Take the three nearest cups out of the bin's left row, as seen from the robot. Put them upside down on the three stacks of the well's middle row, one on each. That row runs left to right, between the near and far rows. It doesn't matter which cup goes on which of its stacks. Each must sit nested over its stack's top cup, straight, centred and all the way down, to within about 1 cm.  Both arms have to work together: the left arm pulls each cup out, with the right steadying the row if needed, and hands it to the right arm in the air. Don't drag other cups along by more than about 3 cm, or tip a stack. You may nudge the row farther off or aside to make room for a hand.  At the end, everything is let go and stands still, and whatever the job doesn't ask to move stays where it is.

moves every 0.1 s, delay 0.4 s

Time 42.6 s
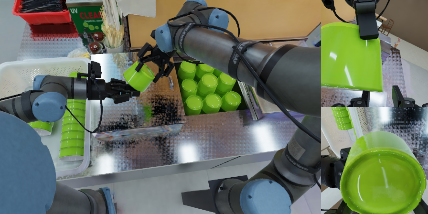C564 R492645347444556440573569496085 L487652339594528517528458413035

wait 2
L499500500
hold
L493501498
L488502497
R507503503501500498490 L479504494500500501500
R514506506502500495490 L475505492500500502500
R531513513506500490490 L473507491499500508500
R542518519509500486490 L475508491498500512500
R557524525512500481490 L479511491497499519500
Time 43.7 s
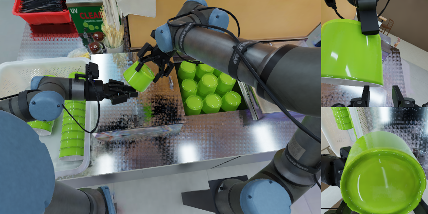C564 R492645347444556440573568496085 L484653338594528516528458414035

R564528527512500479490 L482513491496499523500
R568529530513500478490 L483513491496500526500
R568529530514499478490 L482512491495500525500
R568529530514499477490 L475507489497500519515
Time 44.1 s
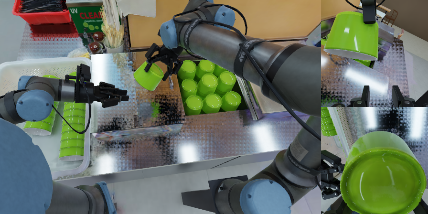C564 R503650352452568444581558501085 L475656335591539516532460414035

R569529529514500477490 L469502489498500514515
R565531527512500479490 L460495486499500507533
R560533524511500481490 L455492485499500504522
R545539519508500486490 L456490486500500501538
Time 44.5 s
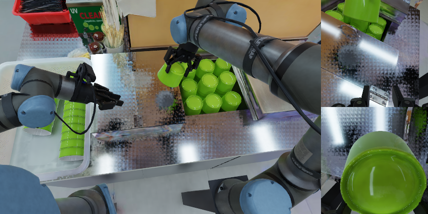C564 R527660363474587457594533510085 L468660331575565513544466416035

R535545513506500490490 L460491488501500500526
R520552506503500495490 L472494491501500500519
R513555503 L480495494500500500510
R506552501 L492498497
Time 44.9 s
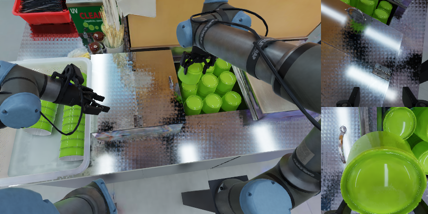C564 R551672373500596473599504513085 L452659325569572512547469417068

R506546500 L496498499
R505533499
R504524499
R502511500
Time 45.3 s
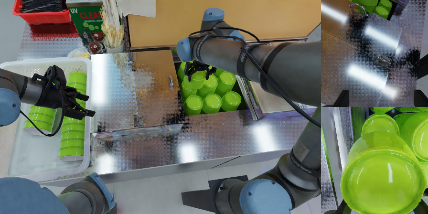C564 R557691375503597476599500514084 L444657323569572512546469417087

R502506500
R502502500
R502502500
R501502500
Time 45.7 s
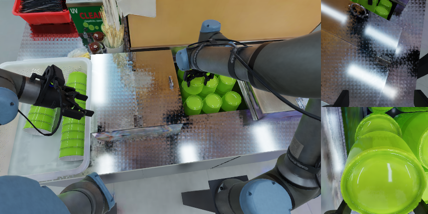C564 R558700375503597476599500514084 L444657323569572512546469417087

hold
hold
hold
hold
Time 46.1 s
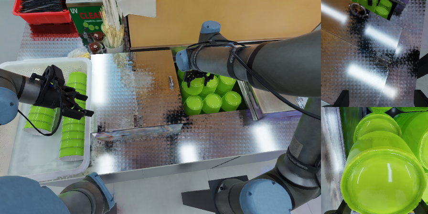C564 R558700375504597476599500514084 L444657323569572512546469417087

R499501502
R499502504
R498504510
R497506514
R497509517
R497511516
R499513511
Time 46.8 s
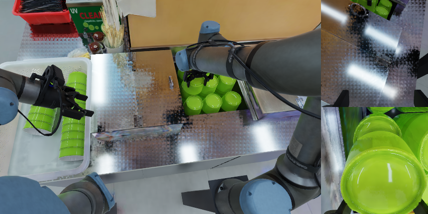C564 R558701376504597476599500513084 L444657323569572512546469417087

R499513507
R500514502
R500514501
R500515499
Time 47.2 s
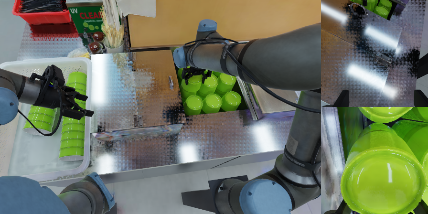C564 R556704382504597476599500513084 L444657323569572512546469417087

R501516499
R500514499
R500513499
R501508499
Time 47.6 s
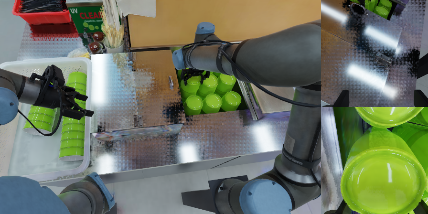C564 R556709383504597476599500513084 L444657323569572512546469417087

R501506499
R500503499500500500514
R500502499
hold
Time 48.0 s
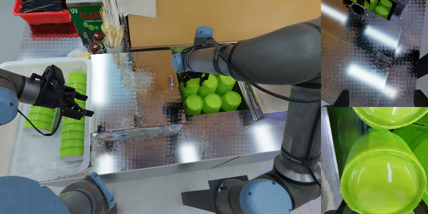C564 R556714383504597476599500513084 L444657323569572512546469417087

hold
hold
hold
hold
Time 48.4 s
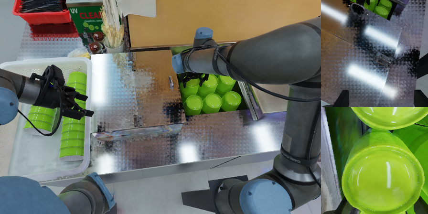C564 R556715383504597476599500513087 L444657323569572512546469417087

hold
R500499498
R500498497
R501491495
R501485495
R501473493
R501465492
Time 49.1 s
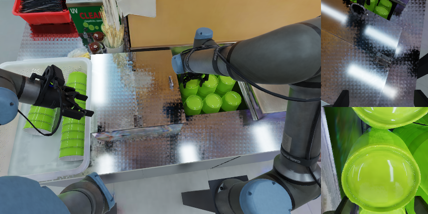C564 R556715383504597476599500513087 L444657323569572512546469417087

R506453494
R511448496
R519443502
R524441505
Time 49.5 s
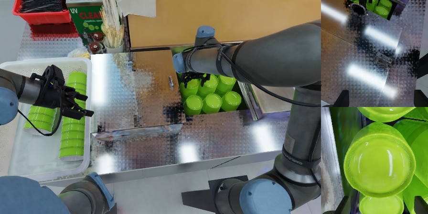C564 R557709380504597476599499513087 L444657323569572512546469417087

R530440509
R532441509
R530446509
R526452508
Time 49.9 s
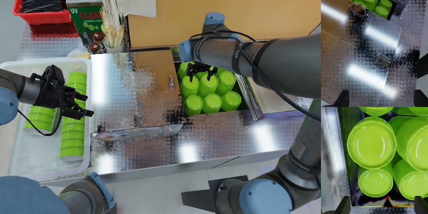C564 R563688379504597475599499513087 L444657323569572512546469417087

R518465506
R513476505
R506489502
R503494502
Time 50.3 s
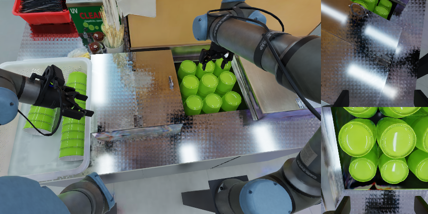C564 R573669382504597475599500513087 L444657323569572512546469417087

R500498501
R500498501
R500498501
R500498501
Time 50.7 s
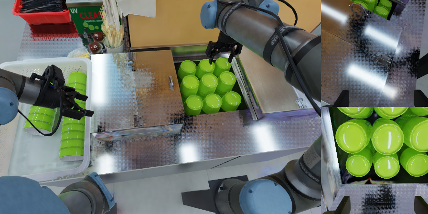C564 R576663383504597476599500513087 L444657323569572512546469417087

hold
hold
hold
hold
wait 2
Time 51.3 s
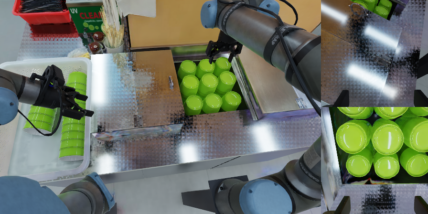C564 R576663383504597476599500513087 L444657323569572512546469417087

hold
hold
hold
hold
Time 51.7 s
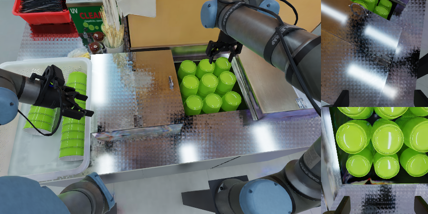C564 R576662383504597476599500513087 L444657323569572512546469417087

hold
hold
hold
hold
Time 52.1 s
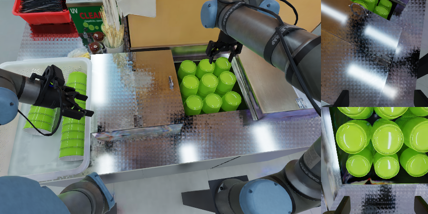C564 R576662383504597476599500513087 L444657323569572512546469417087

done
